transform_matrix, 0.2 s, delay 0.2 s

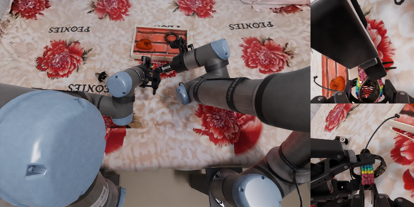R 507 -8 108, 13 76 -63, 57 -58 -58, 13. L 528 22 100, 68 -31 -67, -67 12 -73, 52. Camera 72 5 737, 39 -1 -92, -1 -100 1
right matrix: 0.810 0.572 0.127 0.507 0.287 -0.578 0.764 -0.008 0.510 -0.583 -0.632 0.108; gripper: 0.013
left matrix: -0.306 -0.670 0.676 0.528 -0.944 0.122 -0.306 0.022 0.122 -0.732 -0.670 0.100; gripper: 0.052

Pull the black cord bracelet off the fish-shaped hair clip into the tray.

right matrix: 0.809 0.573 0.128 0.495 0.287 -0.576 0.765 -0.029 0.512 -0.583 -0.631 0.113; gripper: 0.000
left matrix: -0.306 -0.670 0.676 0.536 -0.944 0.123 -0.306 0.037 0.122 -0.732 -0.670 0.096; gripper: 0.013
